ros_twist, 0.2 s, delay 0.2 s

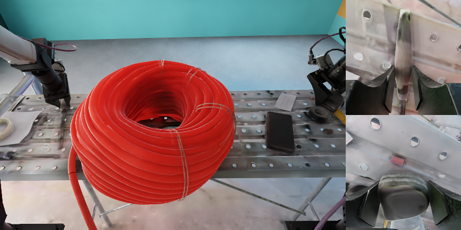R 495 -561 21, 31 10 -95, 41 -91 4, 75. L 502 414 18, 48 15 -87, 29 -96 0, 28. Camera -146 -11 528, 74 2 -67, 0 -100 -2

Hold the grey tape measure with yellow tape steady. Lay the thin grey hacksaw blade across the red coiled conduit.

right_twist: {linear: {x: -0.019, y: 0.047, z: 0.158}, angular: {x: 0.10, y: -0.07, z: -0.40}}
right_gripper: {position: 0.055}
left_twist: {linear: {x: -0.052, y: 0.007, z: 0.179}, angular: {x: 0.00, y: 0.08, z: -0.03}}
left_gripper: {position: 0.000}
